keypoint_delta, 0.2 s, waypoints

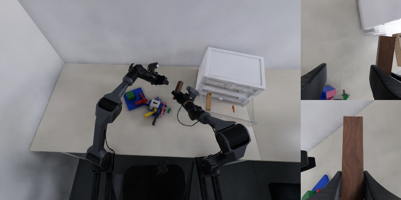R 159 839 481, -29 50 82, 74 66 -14, 24. L 74 819 545, 70 70 12, 68 -62 -39, 52. Camera 992, -1 89 46, 100 1 0

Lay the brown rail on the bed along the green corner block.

R476508506498496499477485504 L500500500497503502503497498
